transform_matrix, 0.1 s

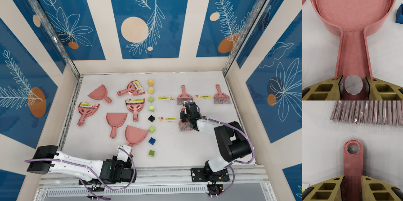R 364 -216 24, 63 6 -77, 9 -100 0, 17. L 102 145 50, 68 -23 -69, -31 -95 0, 23. Camera -140 6 974, 55 0 -84, -2 -100 -1
right matrix: 0.768 0.088 0.635 0.364 0.067 -0.996 0.057 -0.216 0.637 -0.001 -0.771 0.024; gripper: 0.017
left matrix: 0.659 -0.310 0.685 0.102 -0.213 -0.951 -0.225 0.145 0.721 0.003 -0.693 0.050; gripper: 0.023

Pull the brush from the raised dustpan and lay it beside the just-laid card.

right matrix: 0.700 -0.006 0.714 0.379 -0.001 -1.000 -0.008 -0.228 0.714 0.004 -0.700 0.020; gripper: 0.000
left matrix: 0.656 -0.269 0.705 0.103 -0.204 -0.963 -0.177 0.158 0.727 -0.028 -0.686 0.019; gripper: 0.000
